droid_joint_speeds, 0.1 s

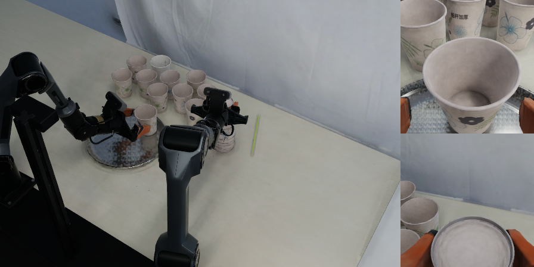R joints 12 106 -54 6 -30 -4, 490 -139 167, 91 24 -33, 26 -97 0, 55. L joints -33 114 -33 -15 -50 6, 377 110 62, 85 -29 -44, -33 -95 0, 88. Camera -496 -666 1215, 59 36 -72, 53 -85 0

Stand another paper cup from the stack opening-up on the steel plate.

[-0.01, -0.34, -0.30, 0.26, 0.64, -0.28, 0.51, -0.03, -0.44, 0.12, -0.09, 0.30, 0.13, 0.04]
